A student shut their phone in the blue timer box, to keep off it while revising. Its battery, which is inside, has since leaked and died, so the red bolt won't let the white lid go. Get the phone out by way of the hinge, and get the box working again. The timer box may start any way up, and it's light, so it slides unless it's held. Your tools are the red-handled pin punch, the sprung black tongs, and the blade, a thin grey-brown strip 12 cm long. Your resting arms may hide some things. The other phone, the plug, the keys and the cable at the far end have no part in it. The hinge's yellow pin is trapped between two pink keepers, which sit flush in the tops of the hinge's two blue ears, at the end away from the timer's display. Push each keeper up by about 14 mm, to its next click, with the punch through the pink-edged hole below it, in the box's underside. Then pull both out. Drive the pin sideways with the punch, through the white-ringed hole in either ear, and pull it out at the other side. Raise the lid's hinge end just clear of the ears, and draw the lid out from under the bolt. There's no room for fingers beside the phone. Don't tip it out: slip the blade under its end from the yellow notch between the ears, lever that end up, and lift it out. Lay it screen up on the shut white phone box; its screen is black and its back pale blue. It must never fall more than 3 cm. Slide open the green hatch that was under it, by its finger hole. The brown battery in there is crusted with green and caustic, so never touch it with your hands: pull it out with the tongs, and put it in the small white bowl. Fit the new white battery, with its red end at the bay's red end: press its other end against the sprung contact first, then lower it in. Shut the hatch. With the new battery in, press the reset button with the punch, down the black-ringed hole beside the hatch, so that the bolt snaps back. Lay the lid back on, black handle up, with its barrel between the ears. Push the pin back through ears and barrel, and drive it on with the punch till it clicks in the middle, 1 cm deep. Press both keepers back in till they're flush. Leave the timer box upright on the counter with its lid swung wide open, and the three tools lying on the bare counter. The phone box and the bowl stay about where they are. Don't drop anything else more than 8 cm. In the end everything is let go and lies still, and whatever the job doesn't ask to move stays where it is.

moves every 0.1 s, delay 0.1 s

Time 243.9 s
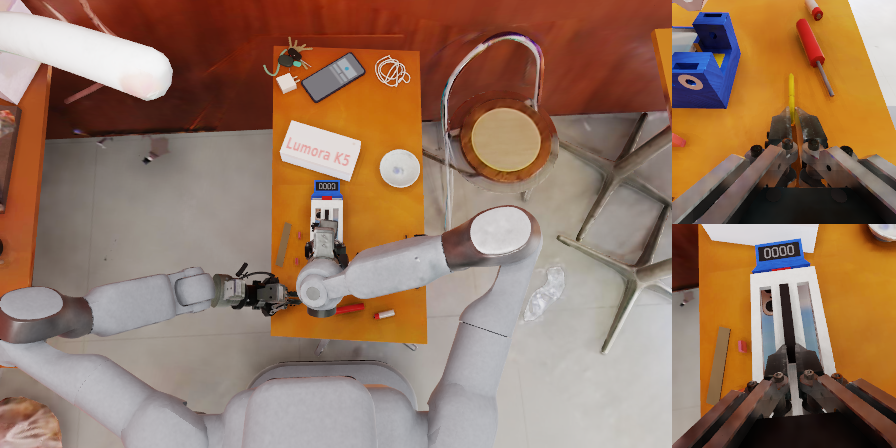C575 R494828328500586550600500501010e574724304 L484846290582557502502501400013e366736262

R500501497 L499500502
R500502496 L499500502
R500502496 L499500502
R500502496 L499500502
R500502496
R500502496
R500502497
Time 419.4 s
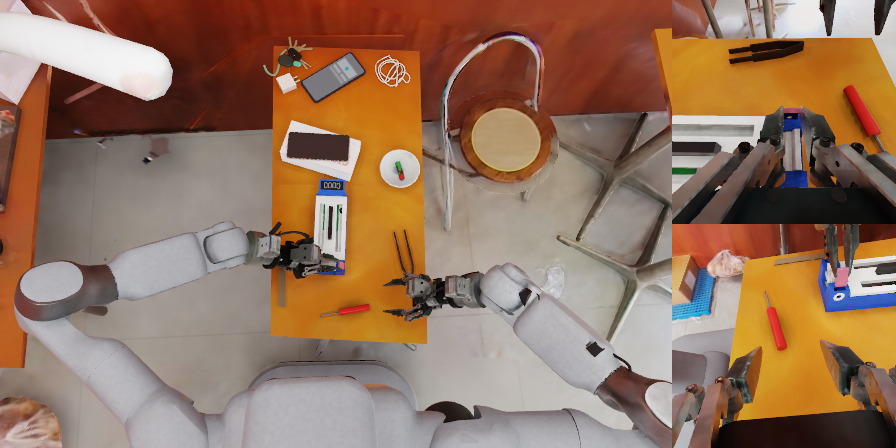C575 R527828290426567499499499600059e635737226 L503830310582558498498501400015e375738274

L499504500
L500503501
L500503501
L500503500
L500503500
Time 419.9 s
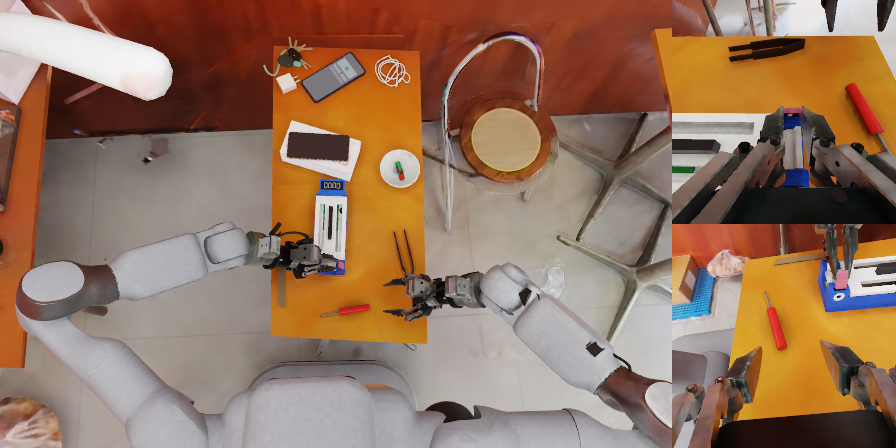C575 R527828290426567499499499600059e635737226 L503832310582557499498501400015e375738274

L500503499
L499502500500501501490
L498502500500501503490
L497501500500501504490
L497501500500501503490
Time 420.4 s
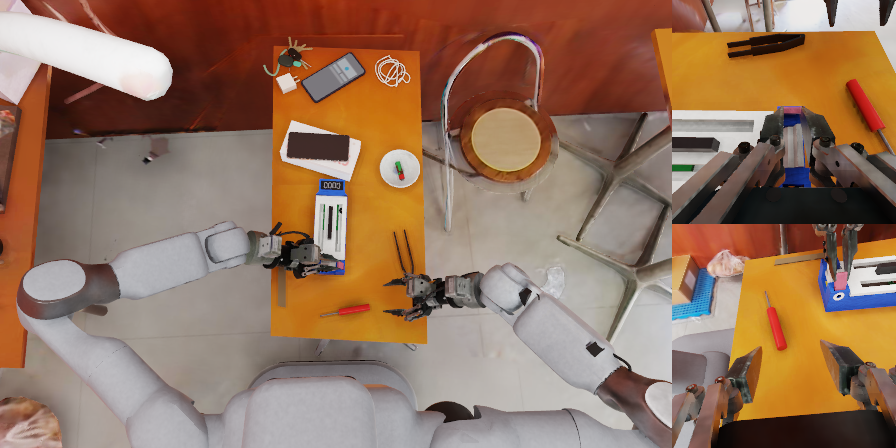C575 R527828290426567499499499600059e635737226 L503833310580559498497501400015e376737275

L499501499500500509490
L500501499501500516490
L501500499502501518490
L501500499501501518490
L502500500501501515490
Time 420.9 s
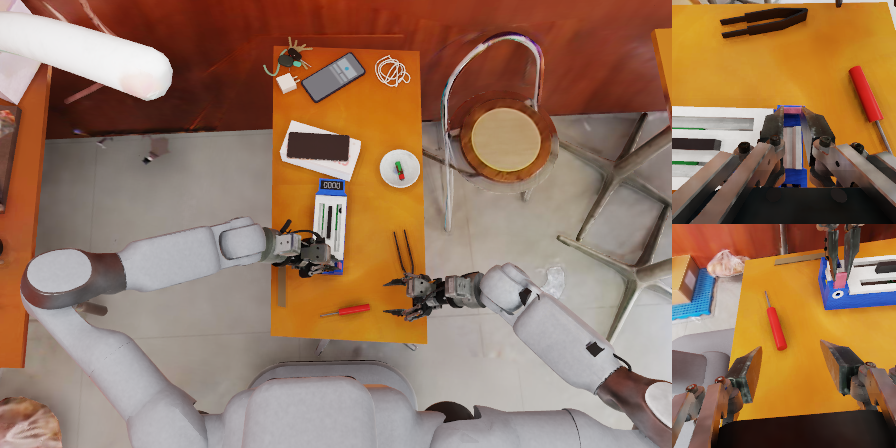C575 R527828290426567499499499600059e635737226 L502833310562578498497500400015e382730281

L502501500501501512490e518490514
L502501500501500510490e519489513
L502501500501500510490
L502503500501501509490
L502503500500500507490
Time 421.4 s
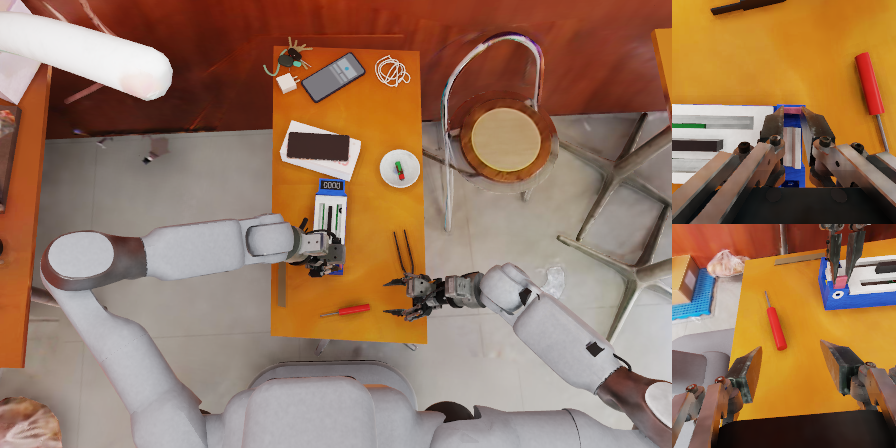C575 R527828290426567499499499600059e635737226 L503834310546589499496500400015e392723288

L501502500500500504514e517484507
L501500500500500501511e511485503
L499500501500500501508
hold
hold
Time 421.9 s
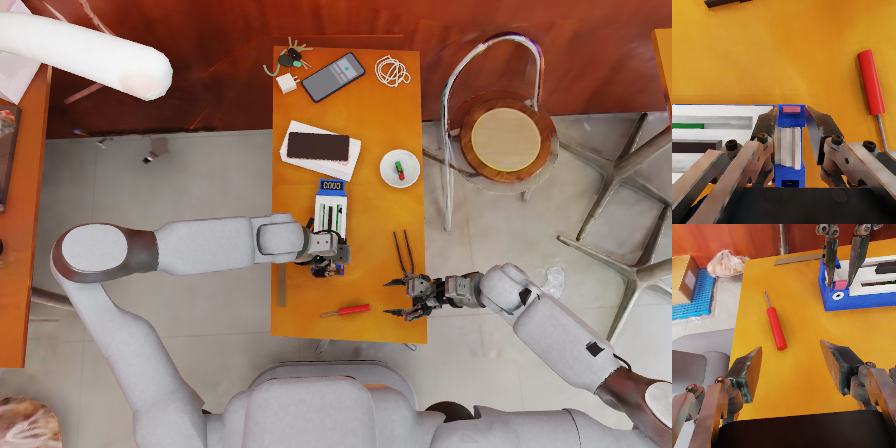C575 R527828290426567499499499600059e635737226 L504835310543590498496500400025e397718290

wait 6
L497493500
L494486501
L482488503e491478488
L473493505501499499500e486478484
L464500506501497500500
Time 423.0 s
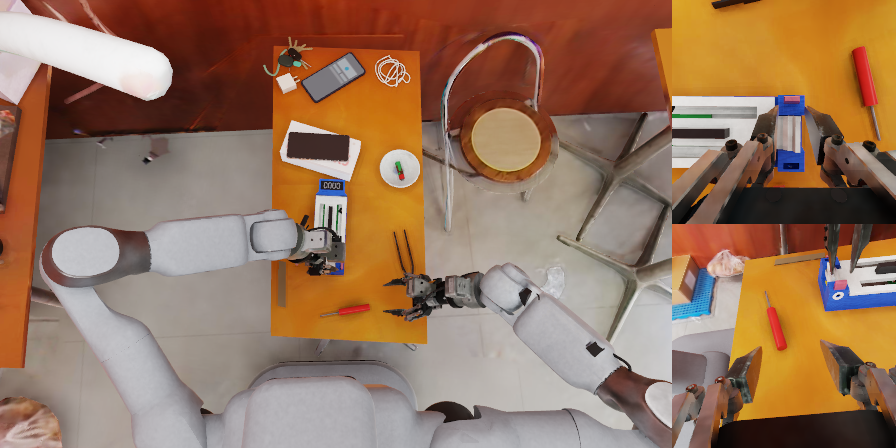C575 R527828290426567499499499600059e635737226 L497830311543590499497500400025e394714287

L464504505
L468505503500498500500
L472505503
L476504502e489495489
L480504503499498500500e492495491
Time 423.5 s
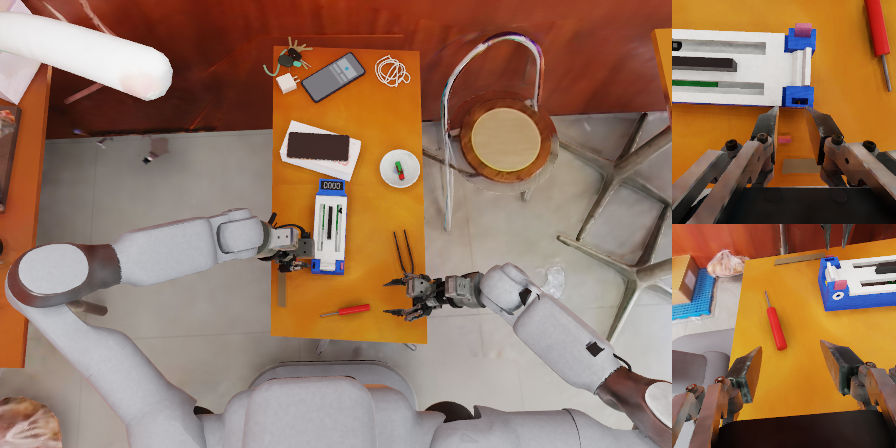C575 R527828290426567499499499600059e635737226 L482833312543590500500500400025e385711279

L483504504
L486503503
L492501502
L494502502
L495504502
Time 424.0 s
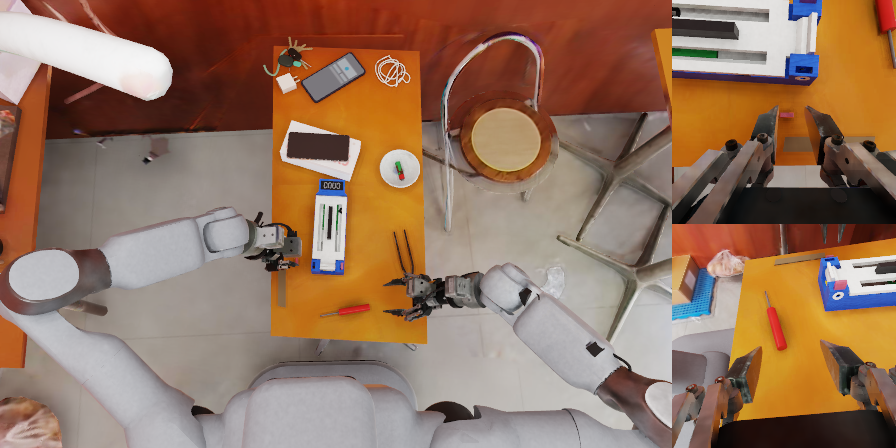C575 R527828290426567499499499600059e635737226 L476834313543590500501500400025e382711276

L494505502
L494505501
L493505501
L494504500500499500500
L497503500
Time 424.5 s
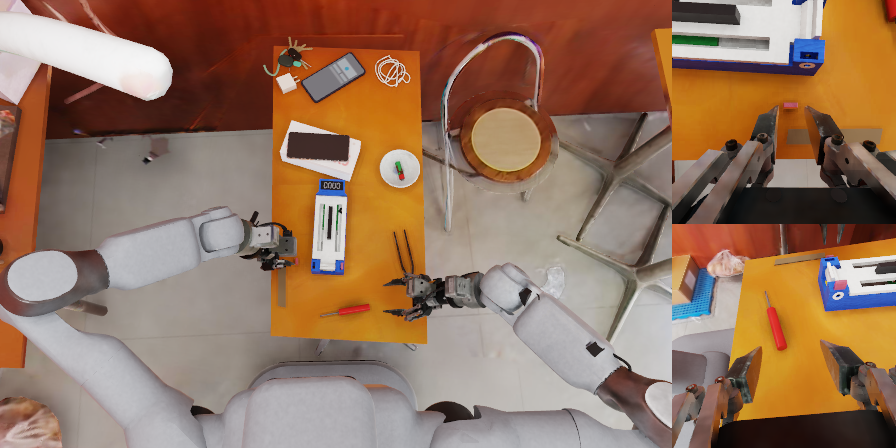C575 R527828290426567499499499600059e635737226 L473836314543590501501500400025e382711276

hold
hold
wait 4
L501503500
L502507499500501500500
L503510499
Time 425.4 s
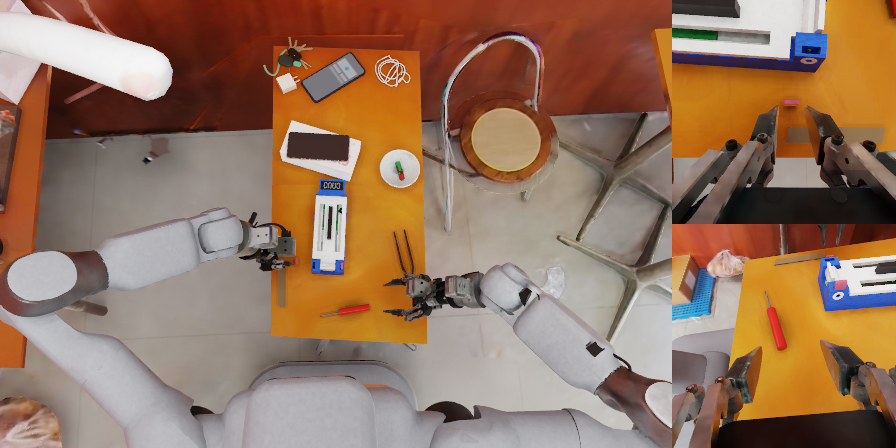C575 R527828290426567499499499600059e635737226 L473838314543590501502500400025e381713276

L504510500
L504508500
L504507500
L504506501
L504506501
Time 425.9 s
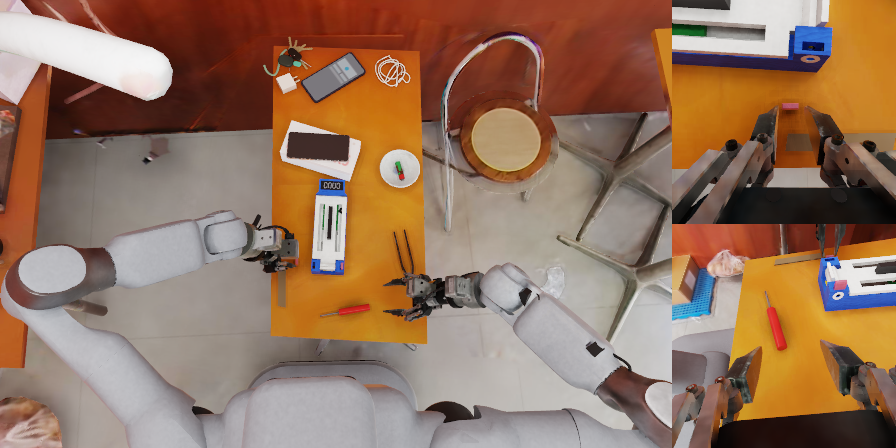C575 R527828290426567499499499600059e635737226 L474842314542591500501500400025e383715279

L504504501
L503503500
L503502500
L502501500500500500474
L502500501500500499474
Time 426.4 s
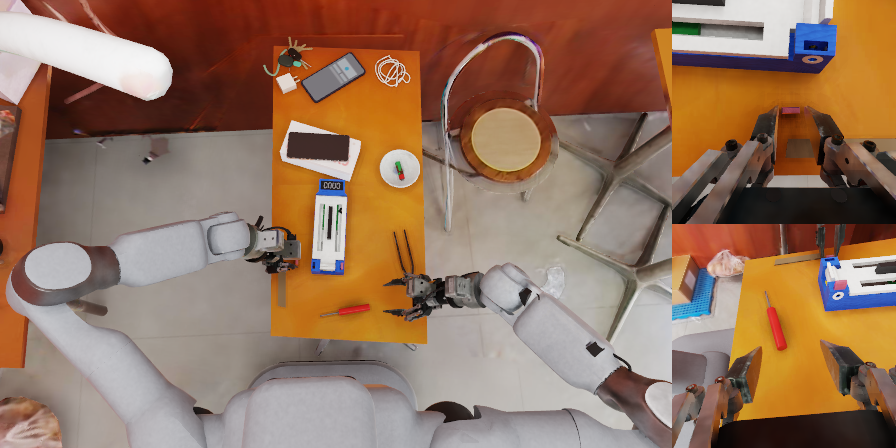C575 R527828290426567499499499600059e635737226 L475844314542591500501500400015e384716280

L501499501500500499484
L501499501500500500485
L500499500500500500485
L501499500
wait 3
L501489500500501497490
L501479500500501495490
L502477502501500489490
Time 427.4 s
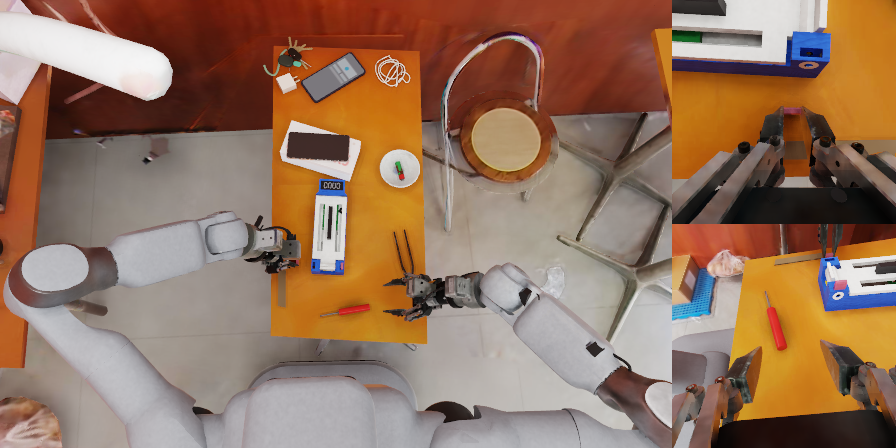C575 R527828290426567499499499600059e635737226 L475840313546589500501500400015e381716277

L505479500500501484490
L505484497499501484490
L507486497500501484490
L509490495499501485490e484521486
L508495496499501488490e489520491
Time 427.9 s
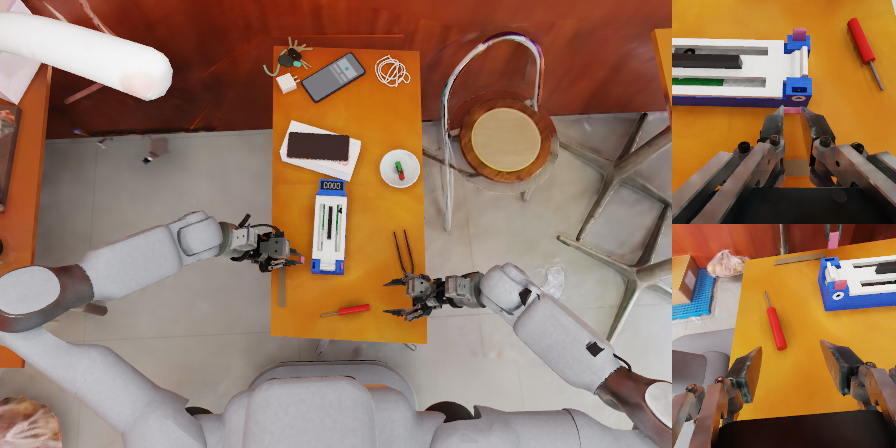C575 R527828290426567499499499600059e635737226 L480830312570571499498500400015e373720269

L508497497500500490490
L505498498500500494490
L504500499500500496490
L505501499500501495490
L505503498499500494490
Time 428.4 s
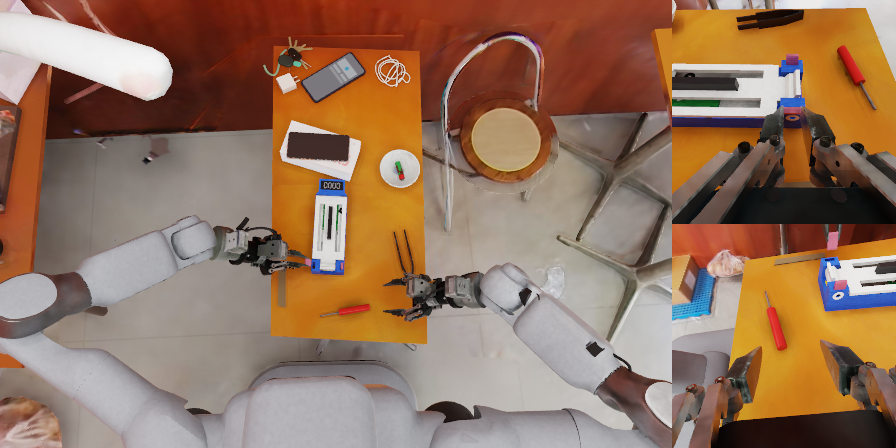C575 R527828290426567499499499600059e635737226 L484829311579561498497501400015e370726267

L505504498499500495490
L504503498500500496490
L502501500
hold
hold
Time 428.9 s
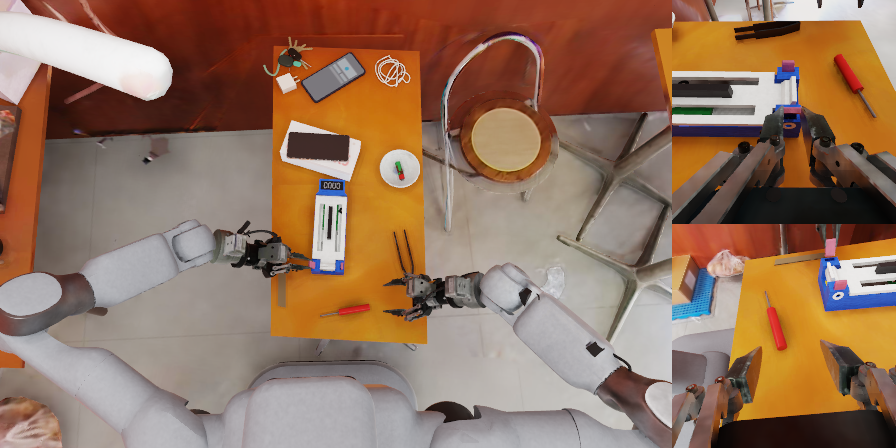C575 R527828290426567499499499600059e635737226 L485830310582557498497501400015e370729267

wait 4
L500502500
L500504500
L500504500
L500503499
L500503499
L500503499
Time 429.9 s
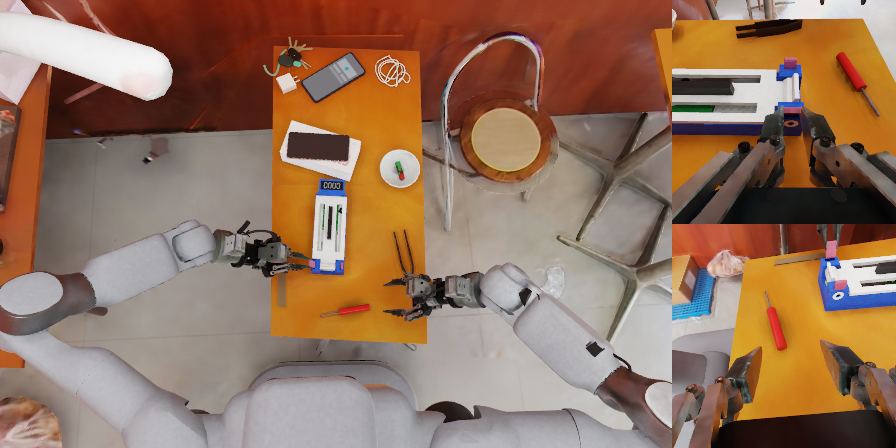C575 R527828290426567499499499600059e635737226 L485832310582557498497501400015e370730267

L500503499
L501503499
L500502499500501502490
L498502499500501503490
L497501500500501504490
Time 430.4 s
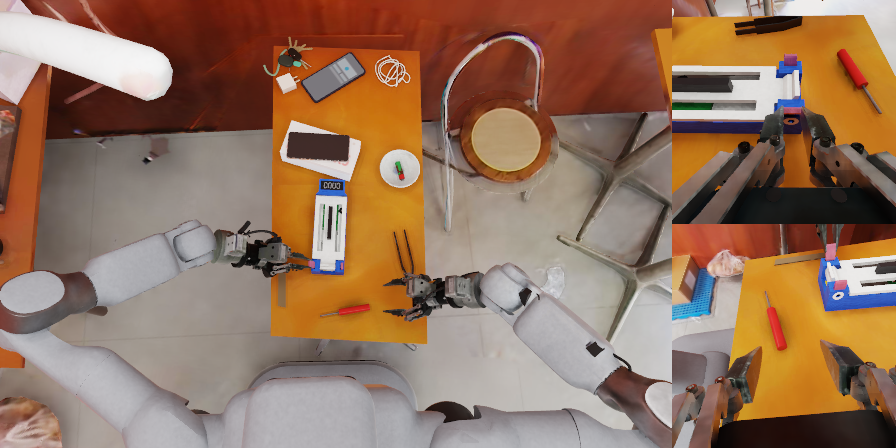C575 R527828290426567499499499600059e635737226 L485832310581558498497501400015e371729268

L497501499500501504490
L499501499500501510490
L500502499501501516490
L501502498501501518490
L500501498501501518490
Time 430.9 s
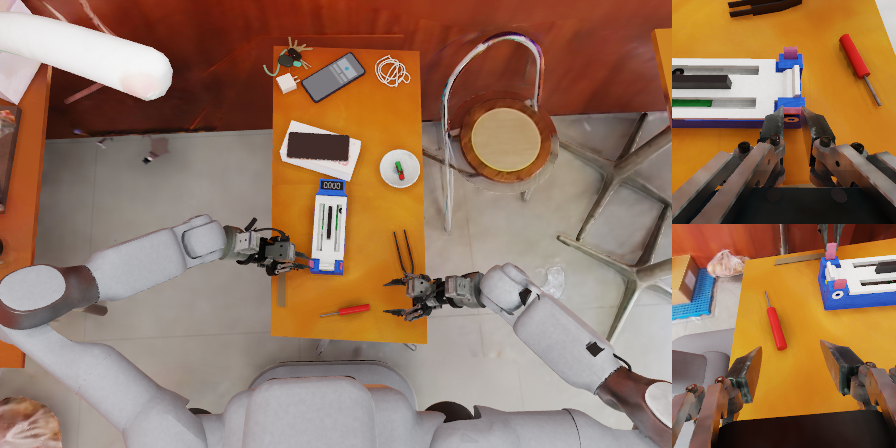C575 R527828290426567499499499600059e635737226 L485832310570571497495500400015e374724271

L500502499501501516490e514487512
L503500499501500512490e512492511
L504500498501500510490
L504500498501501510490
L503502498501501508490
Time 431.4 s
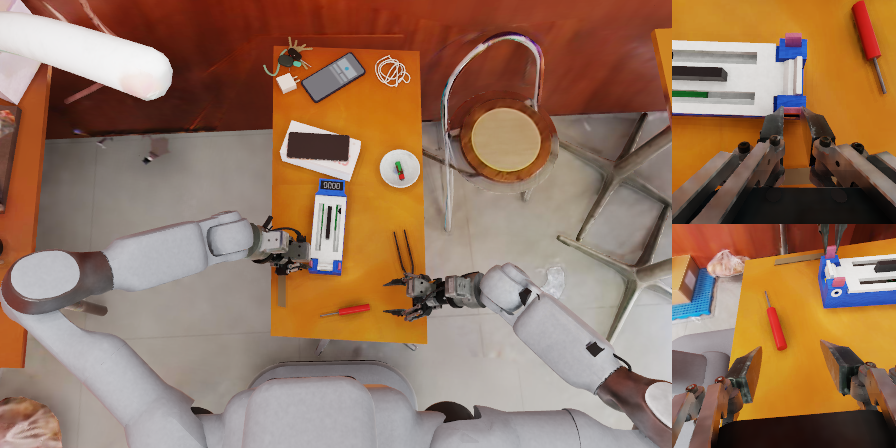C575 R527828290426567499499499600059e635737226 L485834310548588498496500400015e381717278

L503503499500500507490
L502502499500500504514
L502500499500501501511
L500500499500500500508
hold
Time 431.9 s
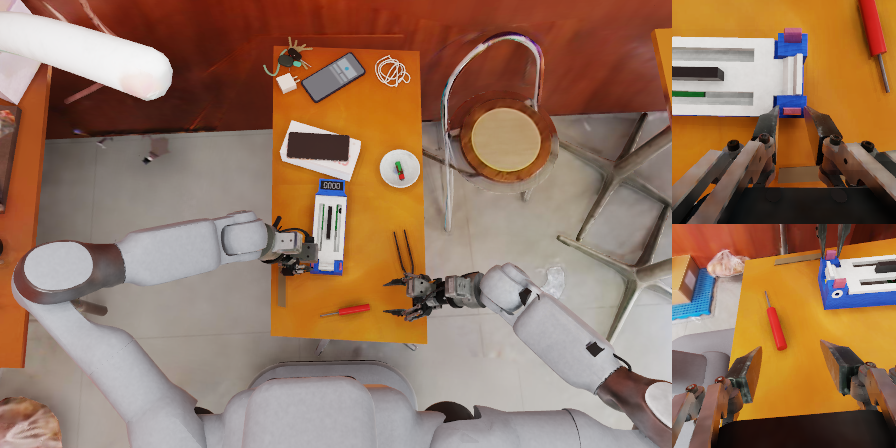C575 R527828290426567499499499600059e635737226 L486835310543590498496500400024e386715281

hold
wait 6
L500492500
L500484500
L501488501
L502496500
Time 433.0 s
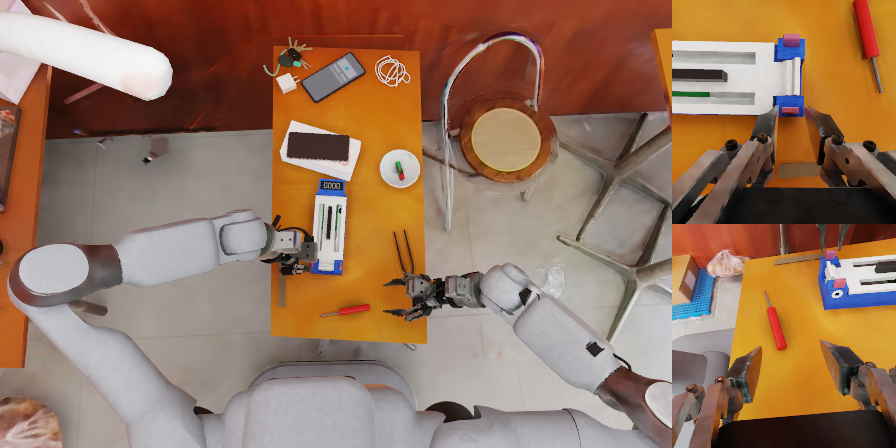C575 R527828290426567499499499600059e635737226 L486831311543590499496501400025e385713280

L501501499500501500474e506493502
L501501499500501500474e506493502
L499500500500500501484
hold
hold
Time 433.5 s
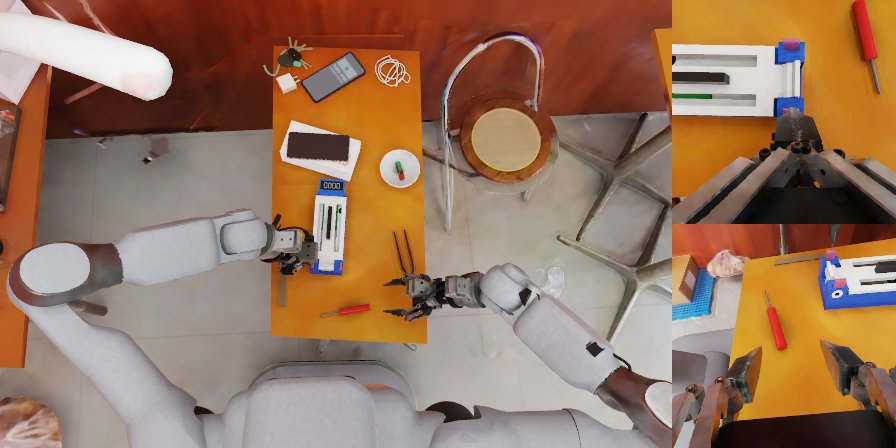C575 R527828290426567499499499600059e635737226 L486831310543590499496501400000e386711280

hold
L501504499
L501508500
L500510499
L499509500
L500509500
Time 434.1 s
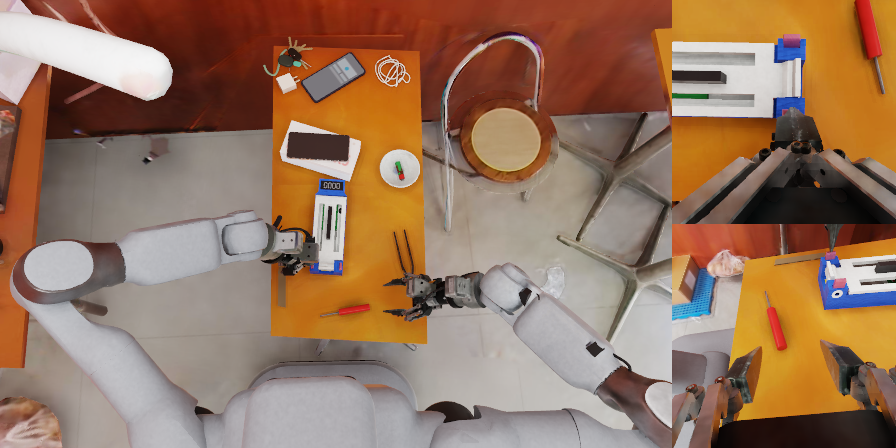C575 R527828290426567499499499600059e635737226 L486834310542591499496501400000e387712281

L500510500e506499505
L500507500e505498503
L498503500
L498490500
L499478500
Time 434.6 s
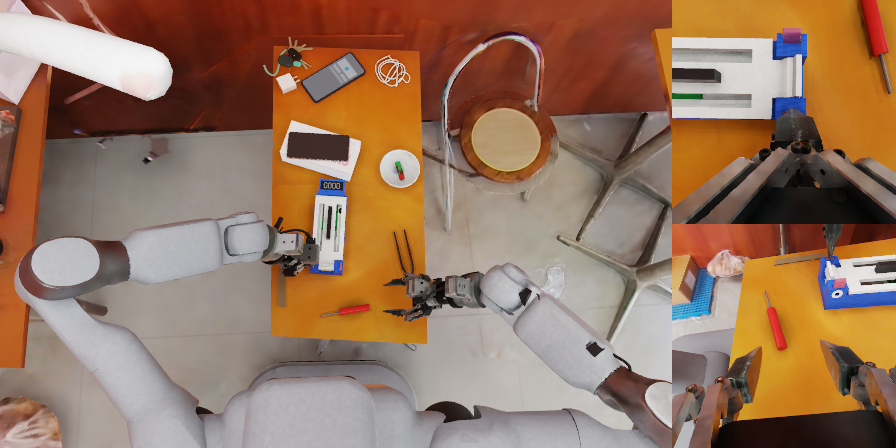C575 R527828290426567499499499600059e635737226 L486835310542591498496500400000e389712283

L516483500
L531494499
L527500497
L526500499
L530501500e527497515
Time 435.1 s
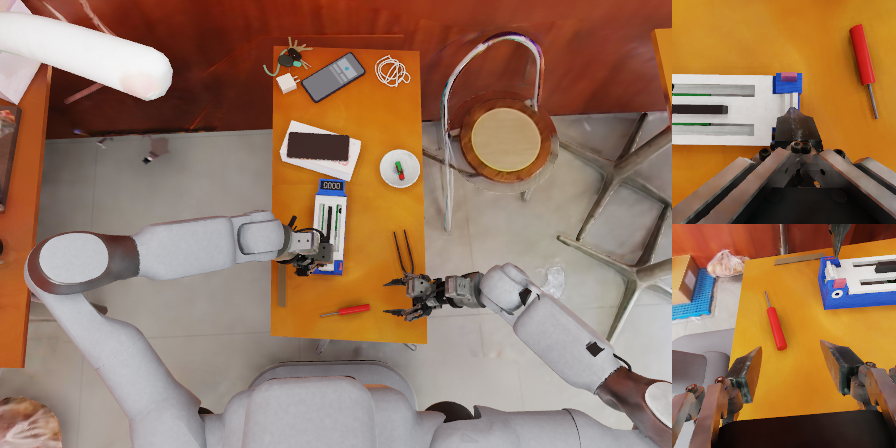C575 R527828290426567499499499600059e635737226 L496831310542591499496500400000e395710286

L527500498e527494513
L512501500
L502502502
L500503501
L500504500e508492501
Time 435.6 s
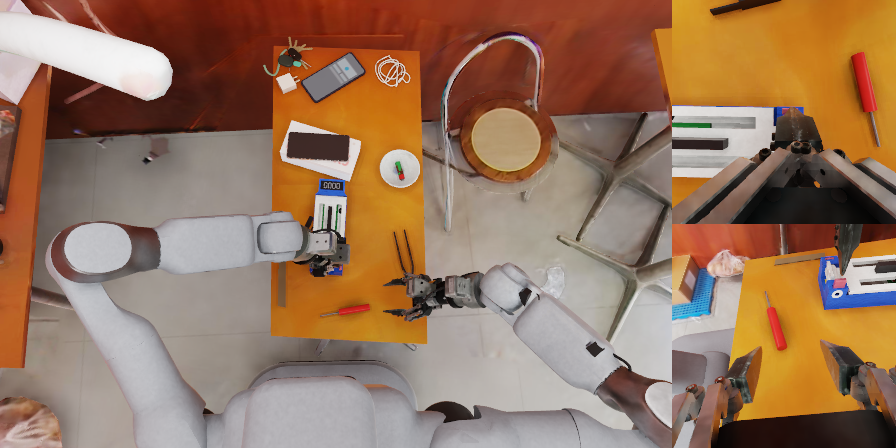C575 R527828290426567499499499600059e635737226 L503831309542591499496500400000e402709290

L500506500e510492502
L498507501
L499507501
L500508500
L500508500
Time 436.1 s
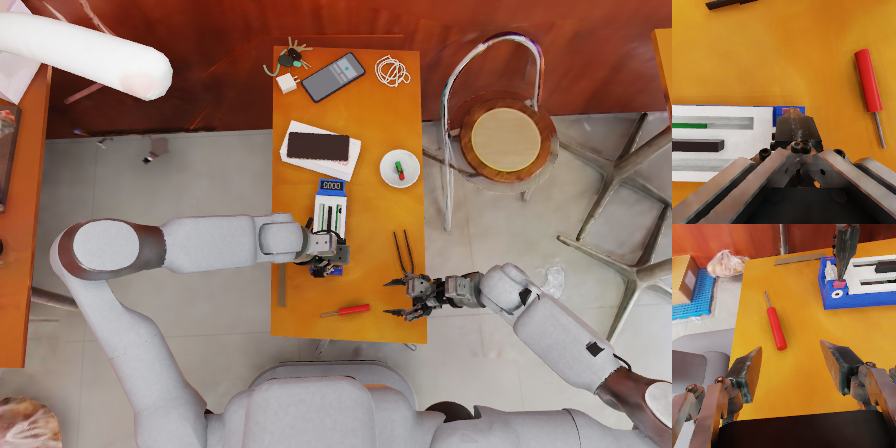C575 R527828290426567499499499600059e635737226 L503834309542591499496500400000e404708291

L500508500
L500505500e505499502
L500503500e504497501
L499490500
L499478500
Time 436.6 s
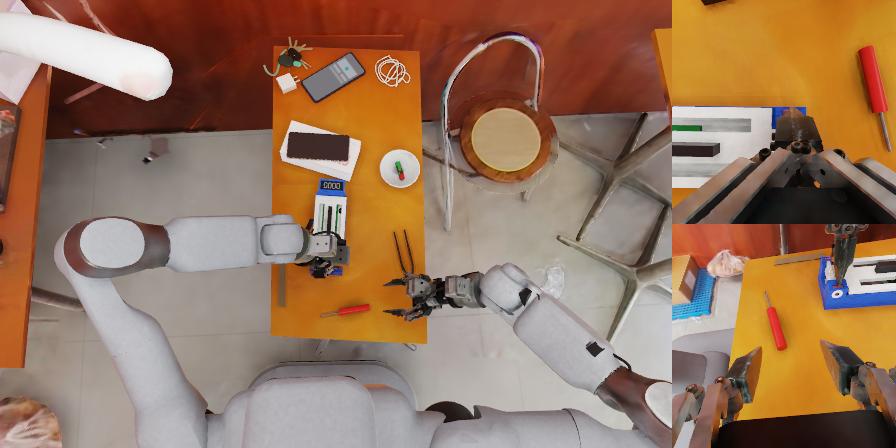C575 R527828290426567499499499600059e635737226 L503835309542591498496500400000e405708291

L501482501
L502494501
hold
hold
L498499505499501495515
L496499511499501491515
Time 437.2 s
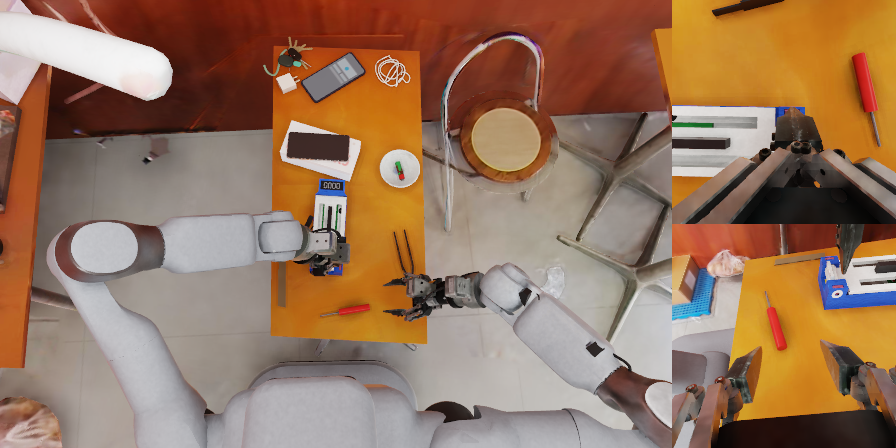C575 R527828290426567499499499600059e635737226 L503830310544590498495501400001e403705289

L491501517499499490530
L493502515499499489522
L492502516499499489531
L492502515499499490521
L493502517499499490531
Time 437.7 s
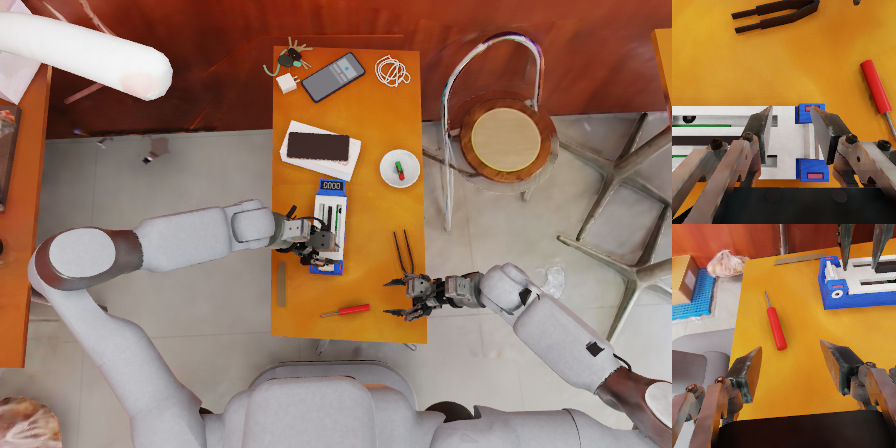C575 R527828290426567499499499600059e635737226 L501830316561579497494501400041e393712286

L493502516499500490522
L492503517499499490532e484524495
L492503517499499489522e485525495
L492502520499499486516
L491502524499499485506
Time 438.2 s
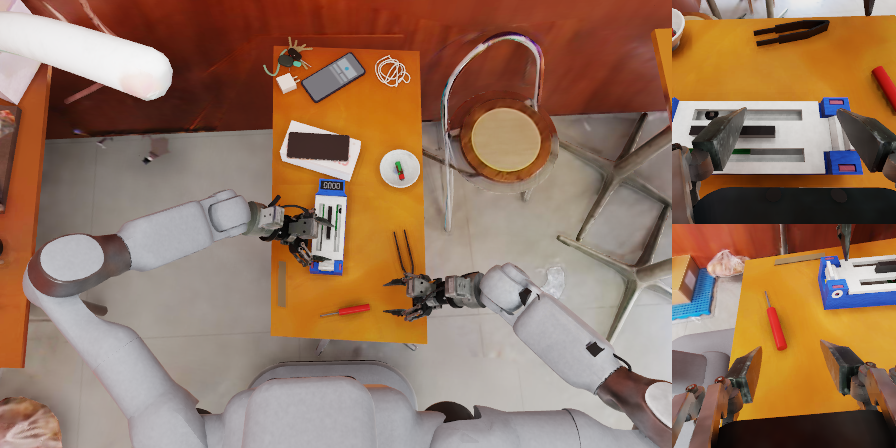C575 R527828290426567499499499600059e635737226 L498829325578563495494500400085e386724284

L492504517500499491500
L493504516500499492500
L496500514500500489500
L492504516499499491500
L494503512499499494500
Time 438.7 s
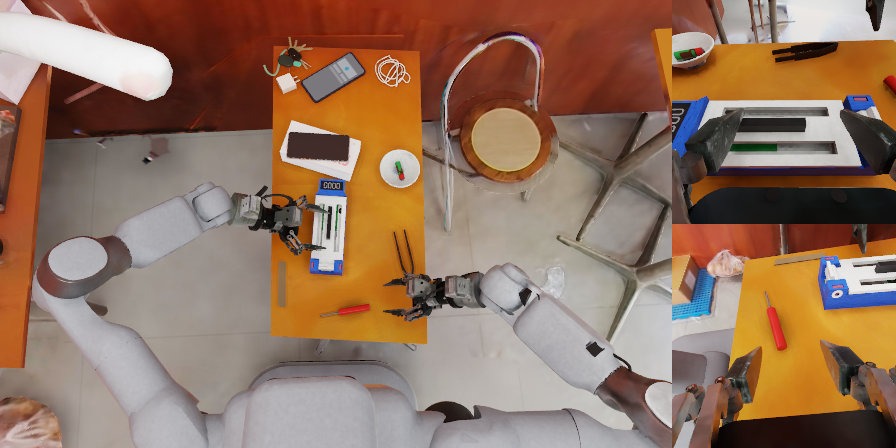C575 R527828290426567499499499600059e635737226 L495830332588547495494500400087e384735283

L497503511500499495500e499517499
L500503508500500496500e500517500
L499504508500500496500
L499503509500500496500
L499504508500500496500
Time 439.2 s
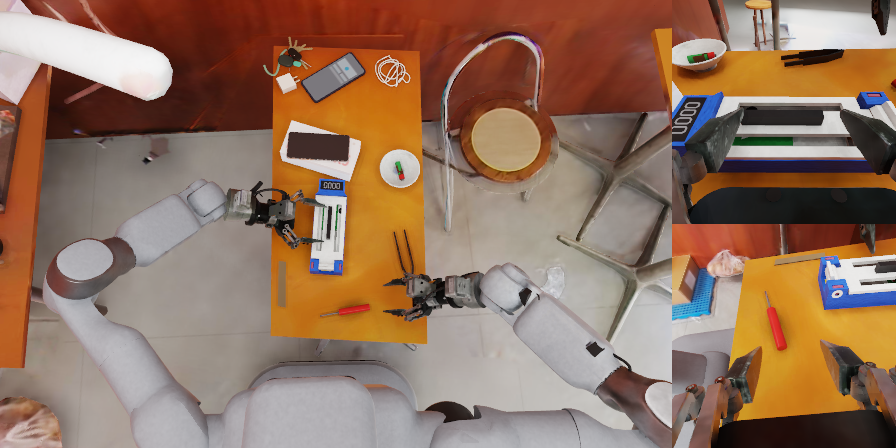C575 R527828290426567499499499600059e635737226 L494832336592540495495500400087e385742284

L499503507500500496500
L499502504
Le498505497
Le497504497
hold
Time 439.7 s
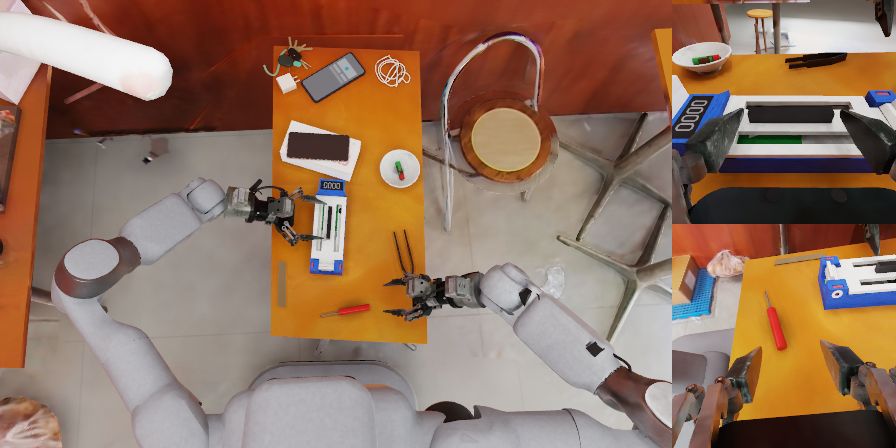C575 R527828290426567499499499600059e635737226 L494832338593536495495500400087e385746284

hold
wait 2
L500503500
L502505499
L503505499500499501500
L504505499
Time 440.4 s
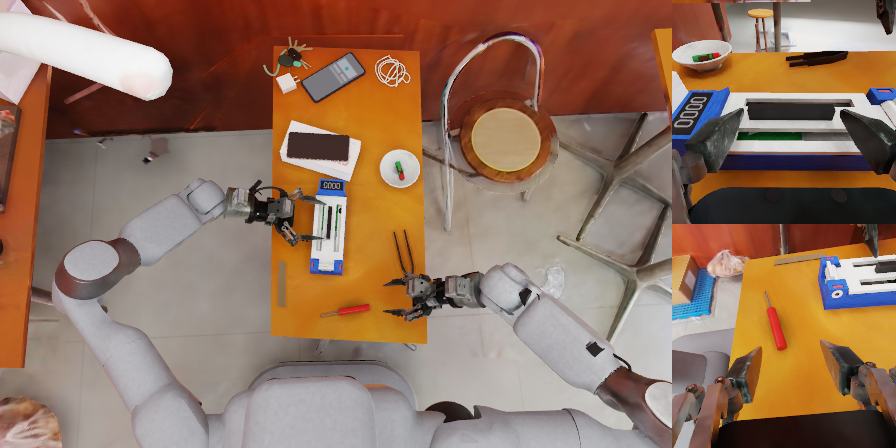C575 R527828290426567499499499600059e635737226 L494833338593537496495500400087e385747284

L505504498e499508498
L505504498e499510497
L505501500
L504501501
L504502500
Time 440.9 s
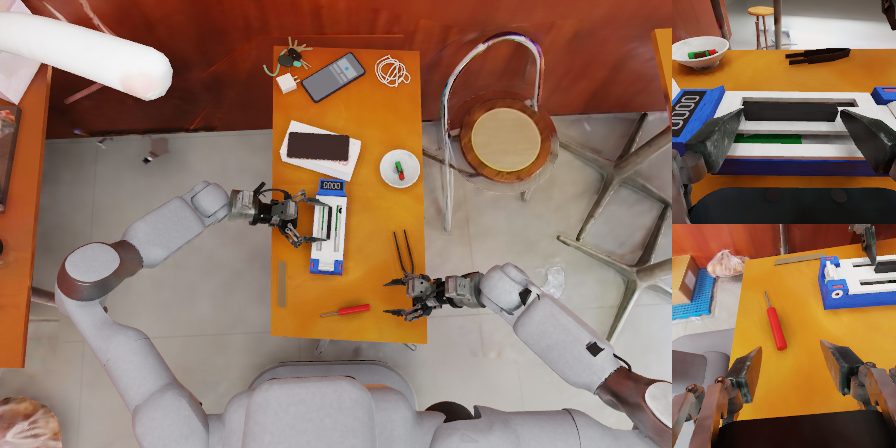C575 R527828290426567499499499600059e635737226 L496835337593537496496500400087e385749283

L505503499
L504502500500500499460
L502500500500500499460
L501500500500500500460
L501500500500500500460
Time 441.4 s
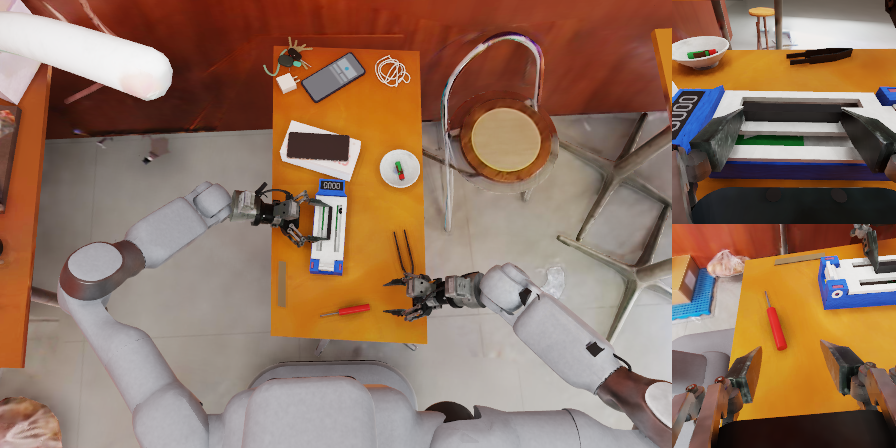C575 R527828290426567499499499600059e635737226 L497836337593537496496500400083e385750283

L501500500500500500460
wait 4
L501492499508500500490
L501485498516500499490
L499482495518500499490
L499483493517500499490e479499480
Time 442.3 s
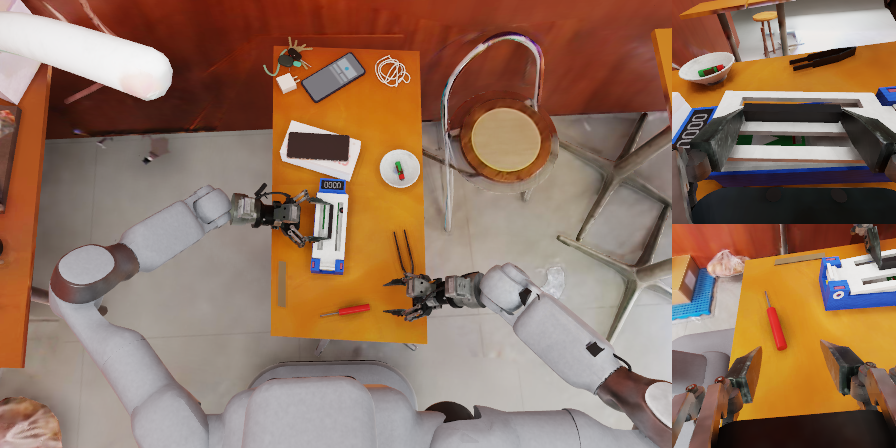C575 R527828290426567499499499600059e635737226 L497831337593536503496520402083e381747280

L499483492517501499490e478504478
L499484491517500498490
L499484490517500498490
L498485489517500499490
L499486488517500499490e483506477
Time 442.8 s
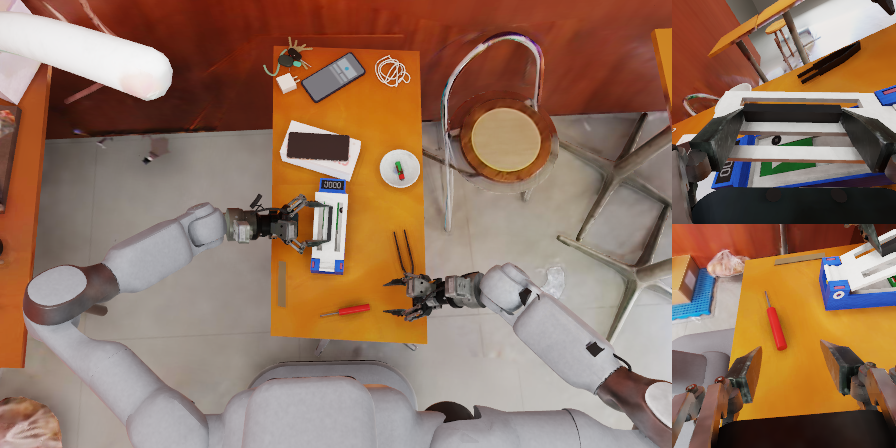C575 R527828290426567499499499600059e635737226 L497822333594532514496551414083e373747270

L499486487517500499490e483510475
L498487486517499498490
L499488485517500498490
L499489485516500499490
L499490484517500499490
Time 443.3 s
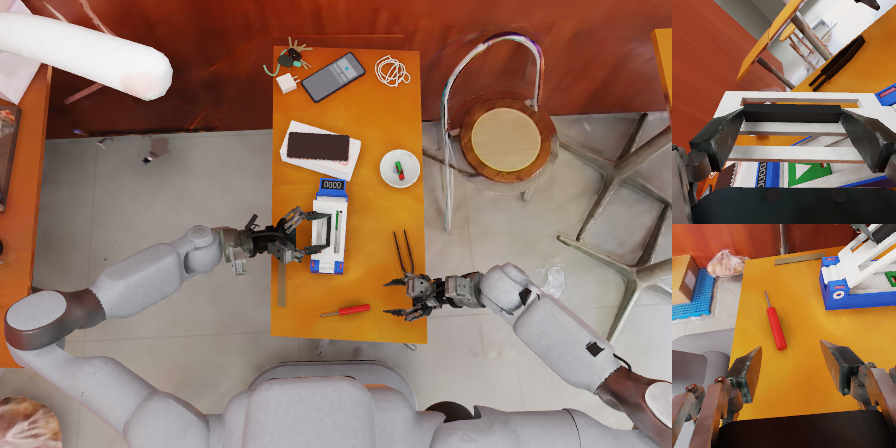C575 R527828290426567499499499600059e635737226 L497816327594524524496577436083e366750260

L499491483517500498490
L498492483517500498490
L498493483517500499490
L498494483516499499490
L499495482517499499490
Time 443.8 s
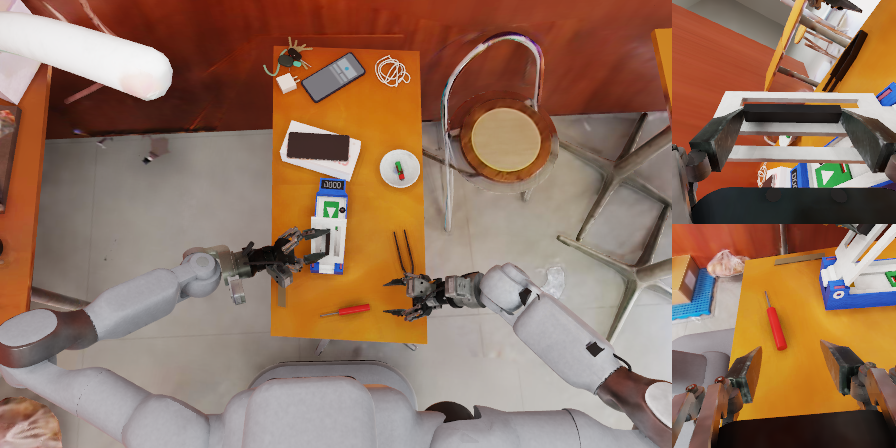C575 R527828290426567499499499600059e635737226 L496811318594514530498594465083e363752252

L499496481517500498490e496510485
L498498482516500498490e497511486
L498499482516500499490
L498500481517500499490
L498501482517500498490
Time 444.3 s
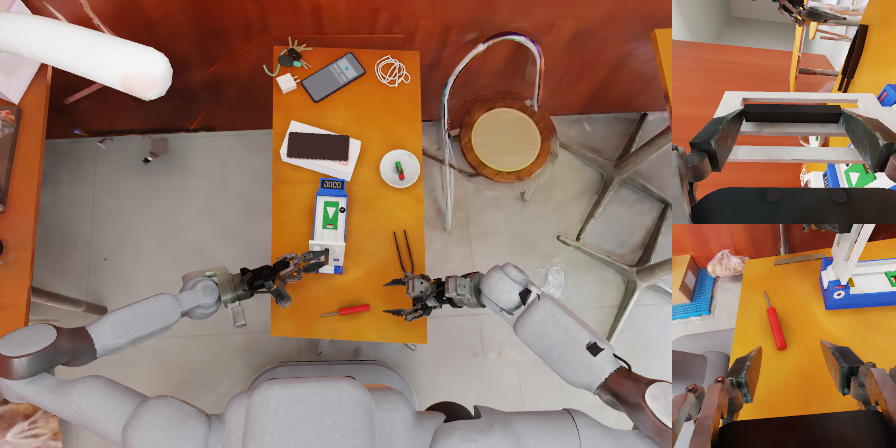C575 R527828290426567499499499600059e635737226 L496810310594503533499600495083e361756246

L498503482517500498490
L499504482517500499490
L499505483517500499490
L499506483517500498490
L499508484517500498490
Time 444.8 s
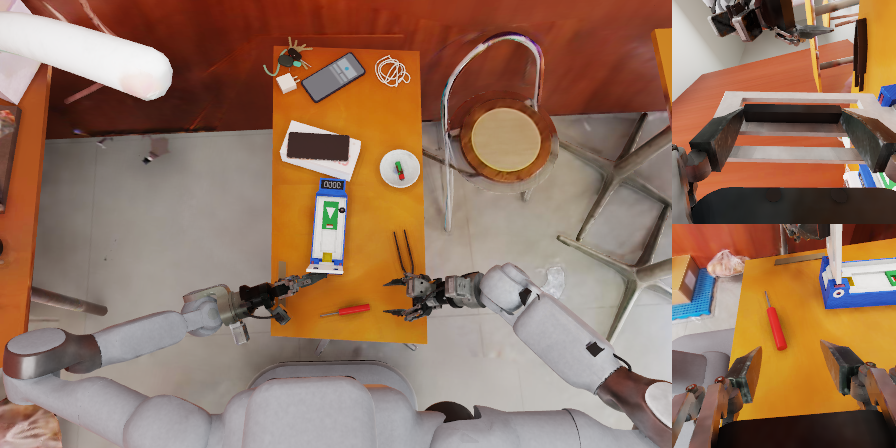C575 R527828290426567499499499600059e635737226 L495812300594489531501595532083e362761245

L499510484517500499490
L499506491509500500490
L499503498e500504496
L500500500500500500514e499503496
L499500500500499500505
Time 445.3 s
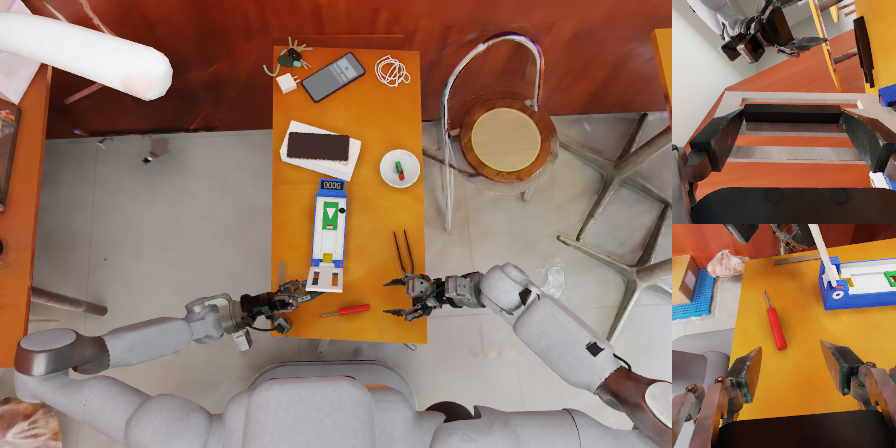C575 R527828290426567499499499600059e635737226 L495814296594484529502589545083e364765246

hold
hold
hold
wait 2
L499502497
L498503494
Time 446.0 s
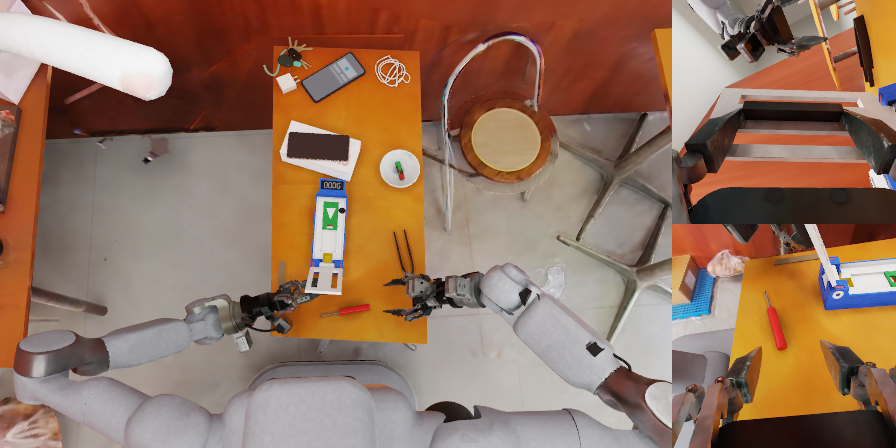C575 R527828290426567499499499600059e635737226 L495814296594484530501589545087e363765245

L498504493
L498504492
L488506489
L481507488
L481509490
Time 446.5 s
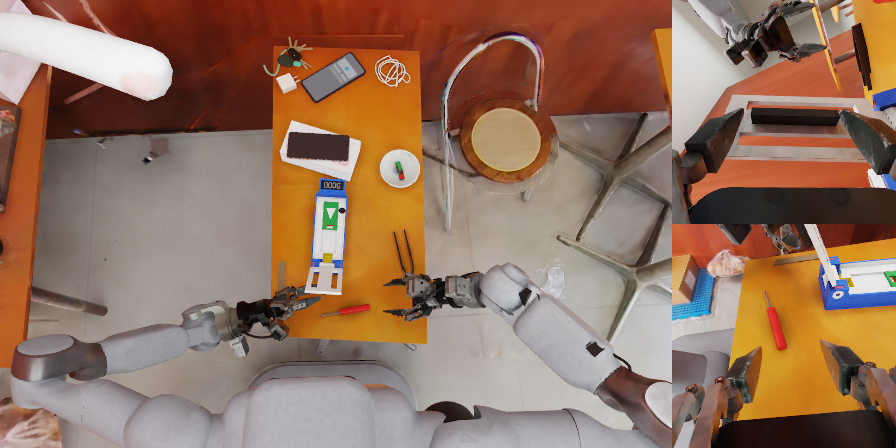C575 R527828290426567499499499600059e635737226 L491816291594483529502589545087e362765242

L490505494
L492504495
L491503494
L490505495
L492504496
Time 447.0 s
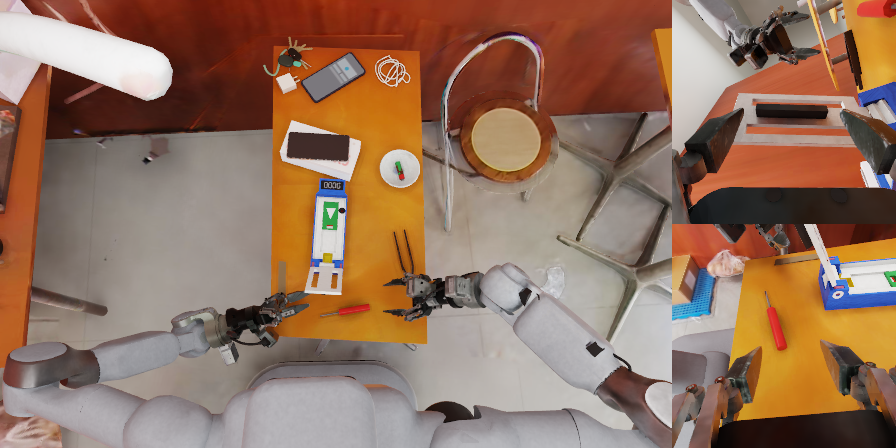C575 R527828290426567499499499600059e635737226 L486818288594483529501589545087e361763239

L493504496
L493504496
L493503496
L493503496
L496502497
